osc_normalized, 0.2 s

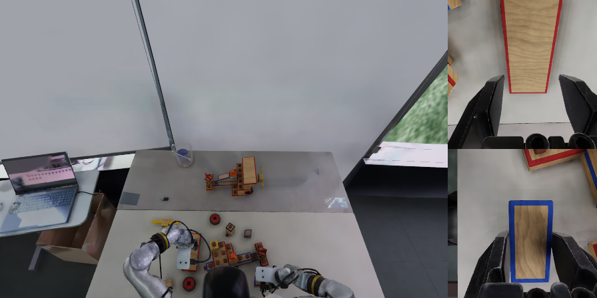R 133 -143 45, 5 50 -87, 100 -8 1, 31. L 261 148 88, 13 -1 -99, 9 100 0, 45. Camera -67 -1 1086, 65 -1 -76, -3 -100 -2

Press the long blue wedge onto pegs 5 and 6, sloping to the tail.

[0.193, 0.113, 0.182, 0.001, -0.005, 0.146, 1.00, 0.000, 0.000, 0.000, 0.000, 0.000, 0.000, -0.13]
